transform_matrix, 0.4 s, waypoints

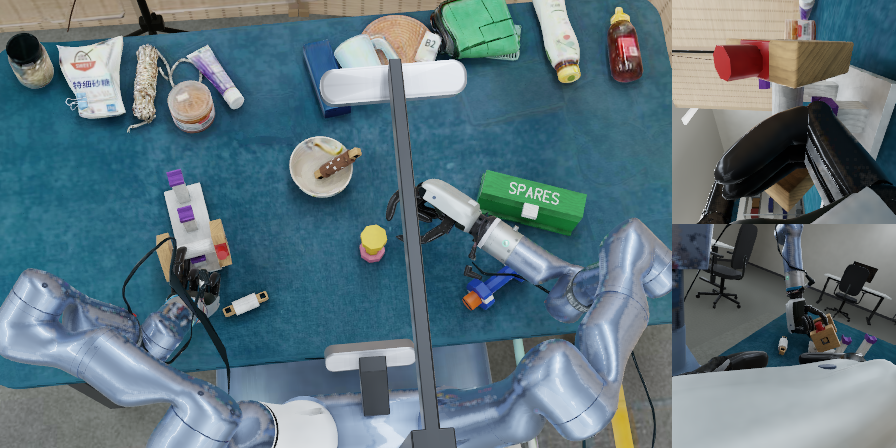R 338 -68 167, -35 92 -17, 88 38 29, 28, tips -6 95 116, -23 116 143, -25 79 89, -39 79 74, -58 82 68. L 360 296 73, 98 20 -2, -1 -3 -100, 23, tips 2 97 118, 24 117 144, 24 77 86, 39 75 74, 56 75 66. Camera -133 70 1474, 35 -3 -94, -8 -100 0
right matrix: -0.335 0.877 -0.345 0.338 0.050 0.382 0.923 -0.068 0.941 0.292 -0.172 0.167; gripper: 0.028; thumb: -0.006 0.095 0.116; index: -0.023 0.116 0.143; middle: -0.025 0.079 0.089; ring: -0.039 0.079 0.074; little: -0.058 0.082 0.068
left matrix: 0.205 -0.013 0.979 0.360 -0.978 -0.034 0.205 0.296 0.030 -0.999 -0.020 0.073; gripper: 0.023; thumb: 0.002 0.097 0.118; index: 0.024 0.117 0.144; middle: 0.024 0.077 0.086; ring: 0.039 0.075 0.074; little: 0.056 0.075 0.066

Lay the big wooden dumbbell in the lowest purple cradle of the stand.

right matrix: -0.335 0.877 -0.345 0.338 0.051 0.382 0.923 -0.068 0.941 0.291 -0.173 0.167; gripper: 0.034; thumb: -0.006 0.096 0.116
left matrix: 0.205 -0.022 0.979 0.360 -0.978 -0.043 0.203 0.296 0.037 -0.999 -0.031 0.060; gripper: 0.000; thumb: 0.003 0.097 0.119
